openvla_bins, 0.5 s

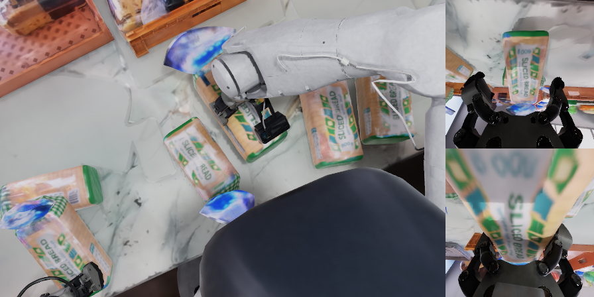R 35 -103 902, 0 17 99, -83 55 -9, 108. L -335 301 854, -6 -10 99, -89 46 -1, 119. Camera 1072, 0 -17 -99

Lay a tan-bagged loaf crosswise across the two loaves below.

122 127 130 129 128 128 170 124 132 129 129 128 128 255
